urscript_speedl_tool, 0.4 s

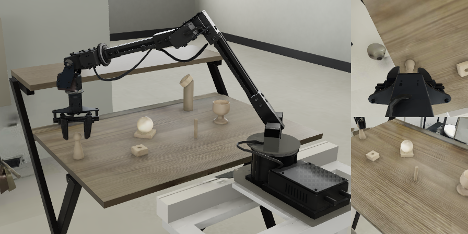R -220 393 971, -2 100 -2, 98 2 22, 39. Camera 454, 0 34 94, 100 -1 0

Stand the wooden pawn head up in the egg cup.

speedl(in_tool([0.002, 0.001, 0.013, 0.01, 0.00, -0.01]), a=5)
rq_move(207)
